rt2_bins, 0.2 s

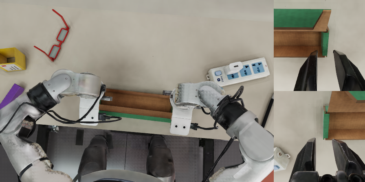R 273 -112 73, 9 0 -100, -3 100 -1, 22. L 255 124 67, 7 1 -100, -3 100 1, 21. Camera 132 -12 852, 19 3 -98, 14 -99 0

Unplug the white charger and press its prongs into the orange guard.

0 138 113 139 129 116 136 183 129 128 127 128 127 128 185
